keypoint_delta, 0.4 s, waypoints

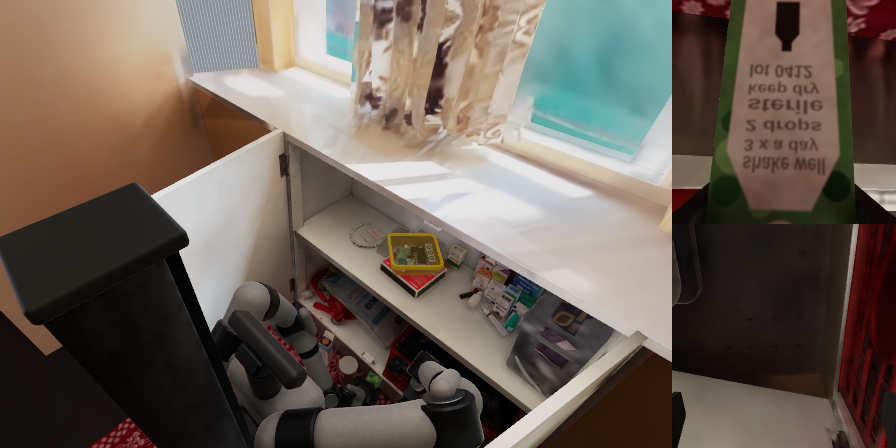R 240 1043 431, 3 100 3, 71 -4 70, 89. L 139 1320 599, 40 70 59, -83 0 56, 49. Camera 934, 1 67 74, 100 -1 0

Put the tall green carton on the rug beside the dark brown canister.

L496518498505500497495500503
